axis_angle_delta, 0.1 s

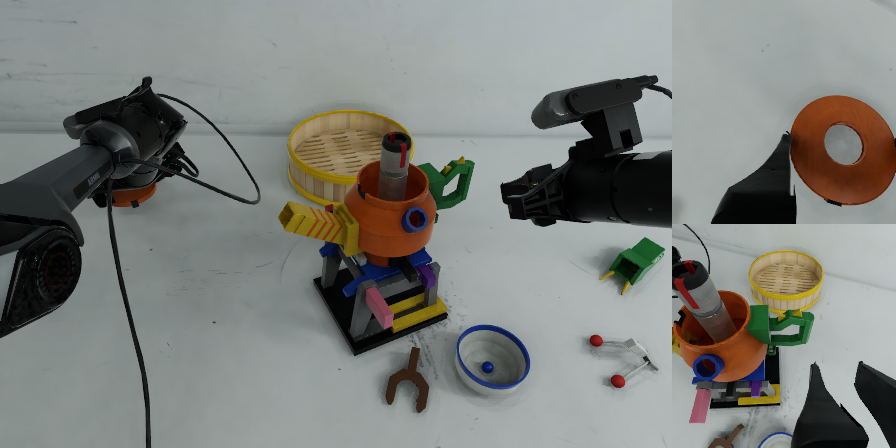R 410 -183 209, 74 32 -59, 39 -92 0, 33. L 598 328 61, 45 46 -77, 71 -71 -1, 82. Camera 14 19 515, 74 -1 -67, 0 -100 1

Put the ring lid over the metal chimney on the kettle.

right position: 0.0 0.0 0.0; rotation: -0.87 0.46 0.15 0.1; gripper: 3.4
left position: 0.0 -0.1 0.4; rotation: -0.05 -0.92 -0.39 0.5; gripper: 7.0
